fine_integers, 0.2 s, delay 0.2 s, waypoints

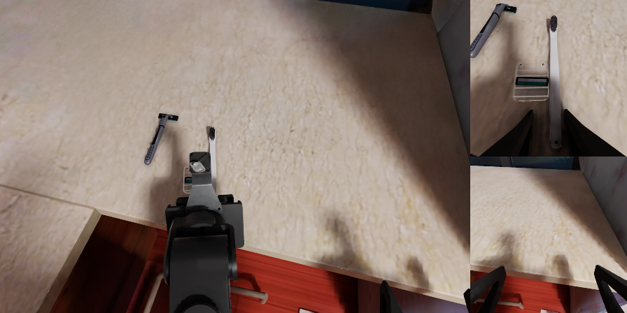R 447 -238 52, 94 -1 -33, -1 -100 3, 99. L 565 59 13, 73 12 -67, 16 -99 0, 34. Camera 362 -8 456, 56 6 -83, 10 -100 -1
44661,-23812,5198,25443,175,17985,9871,56488,5853,1289,-27986,-2267,-12465,3369

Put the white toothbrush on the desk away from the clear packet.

44661,-23812,5198,25443,175,17985,9871,56257,5008,929,-28145,-2327,-12430,3396
